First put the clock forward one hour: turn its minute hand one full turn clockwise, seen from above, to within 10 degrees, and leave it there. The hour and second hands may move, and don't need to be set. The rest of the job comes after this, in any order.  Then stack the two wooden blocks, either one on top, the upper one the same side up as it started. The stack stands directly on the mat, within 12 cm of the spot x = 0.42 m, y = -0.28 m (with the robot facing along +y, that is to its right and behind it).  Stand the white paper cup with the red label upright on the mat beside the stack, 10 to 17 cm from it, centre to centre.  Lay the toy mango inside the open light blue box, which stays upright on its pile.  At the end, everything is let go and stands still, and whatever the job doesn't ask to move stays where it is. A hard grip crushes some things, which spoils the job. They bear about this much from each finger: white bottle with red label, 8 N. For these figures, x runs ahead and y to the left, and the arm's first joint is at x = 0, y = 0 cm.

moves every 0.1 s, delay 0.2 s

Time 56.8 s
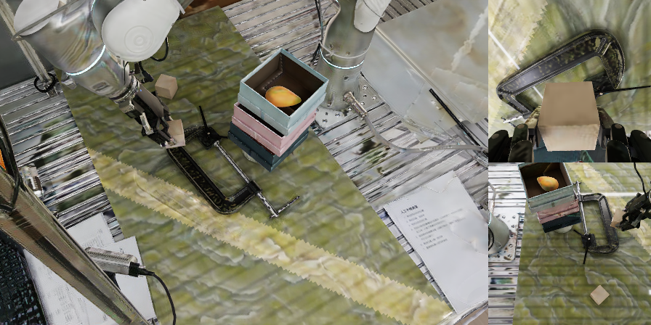C560 R458717396539592505514500401049e523572435

R477499570500514500490
R479499572500514500490
R487500574500514500490
R492501574501514500490
R499507566501513500490
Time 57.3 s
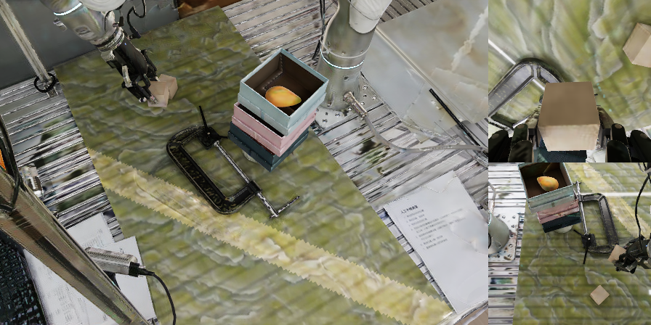C560 R444717432539592496489500401049e518572445

R502511557500512500490
R506520539500508499490
R505527527500506499490
R505525511
R505518506
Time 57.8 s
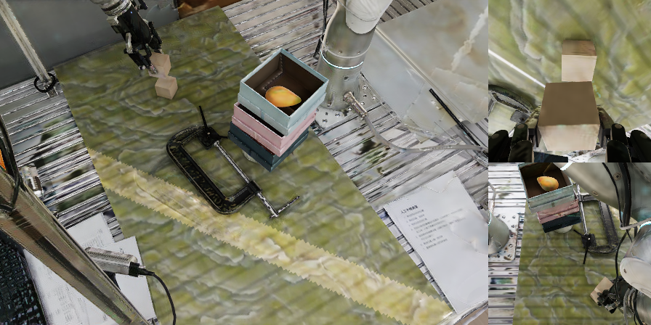C560 R442721457536593489473500404049e516572453

R501509502
R501503501
hold
hold
hold
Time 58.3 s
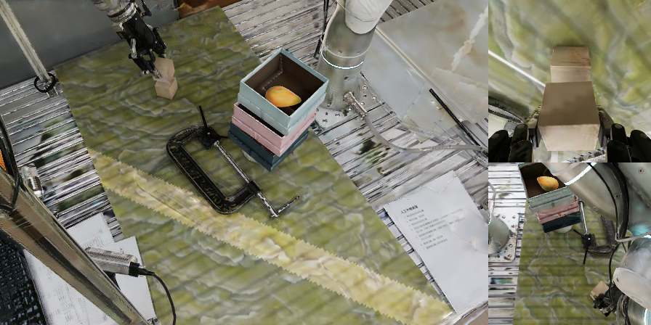C560 R444728460537592488470500405049e512575452

R499505501
R499509502500502500490
R500512501
R500512502
R501511501
R501510500
R501506500
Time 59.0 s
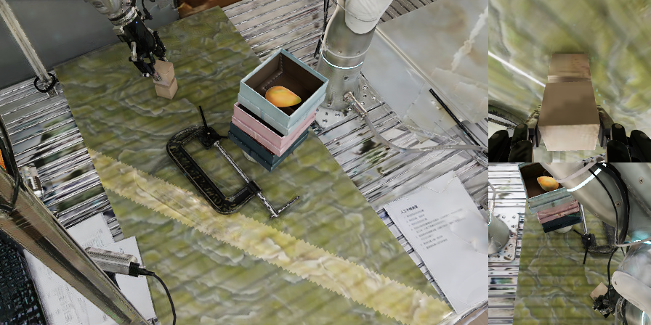C560 R443732460537592488469500405049e510576452

R501503500
hold
hold
R500500500500500500525
R500500500500500500525
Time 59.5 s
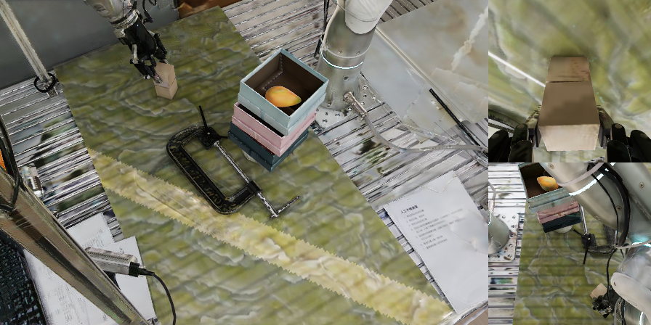C560 R443734460537592488468500405049e509577452

R500500500500500500525
R500500500500500500520
R500500500500500500507
hold
hold
